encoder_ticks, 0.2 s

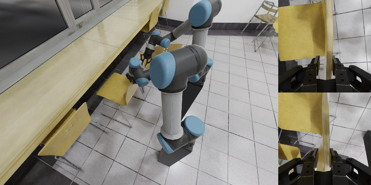R joints -203 -75 125 -135 -57 56, 512 -228 75, 14 54 -83, -97 -9 -22, 23. L joints -220 -69 119 -156 -92 57, 516 26 74, 20 -20 -96, -97 11 -22, 23. Camera 171 672 887, 24 -55 -80, -92 -40 0
-266,1194,3471,516,1402,2685,23,-460,1258,3400,276,1006,2695,23

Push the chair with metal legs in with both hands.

-261,1214,3447,517,1409,2699,23,-446,1272,3374,285,1004,2707,23
